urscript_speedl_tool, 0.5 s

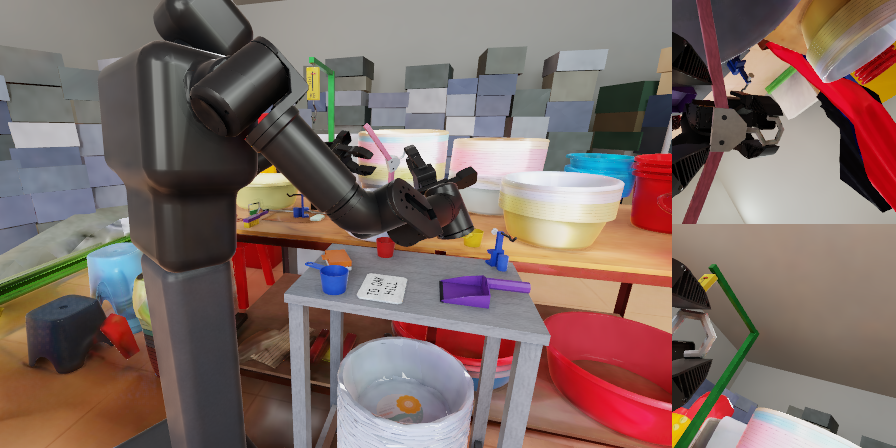R 225 76 1039, -23 -54 81, 28 76 59, 42. L 115 108 1088, 81 9 -57, -28 -81 -52, 51. Camera 360, 0 28 96, 100 0 0

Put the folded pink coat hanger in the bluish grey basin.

speedl(in_tool([0.000, 0.000, 0.000, 0.00, 0.00, 0.00]), a=5) # right
rq_move(255) # right
speedl(in_tool([0.017, 0.021, 0.052, 0.05, -0.05, 0.11]), a=5) # left
rq_move(115) # left
